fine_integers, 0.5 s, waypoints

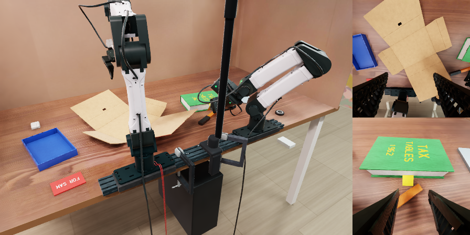R 212 -206 43, 77 -17 -61, -18 -98 5, 52. L 302 200 249, 17 1 -99, 4 -100 -1, 88. Camera -592 453 565, 76 -42 -49, -48 -88 0
21248,-20617,4296,27082,-2073,13159,5222,30249,19990,24888,-31207,-596,-2614,8820

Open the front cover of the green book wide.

21480,-20211,7512,27884,-6687,14175,5790,30250,19992,24898,-31221,-608,-2607,8820
